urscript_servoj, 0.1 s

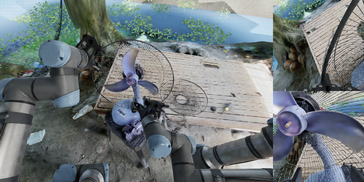R joints 3 -63 -131 -52 26 82, 359 -5 479, 89 21 -40, 10 -95 -28, 82. L joints -82 -63 -100 -60 84 41, 462 249 645, 74 0 -68, -40 -81 -43, 3. Camera -55 1 1068, 63 4 -77, 8 -100 1
servoj([0.0514, -1.1060, -2.2869, -0.9143, 0.4492, 1.4328]) # right
rq_move(17) # right
servoj([-1.4360, -1.0955, -1.7531, -1.0426, 1.4665, 0.7090]) # left
rq_move(245) # left

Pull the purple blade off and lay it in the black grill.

servoj([0.0551, -1.3698, -2.1735, -0.5888, 0.1868, 1.3479]) # right
rq_move(16) # right
rq_move(255) # left
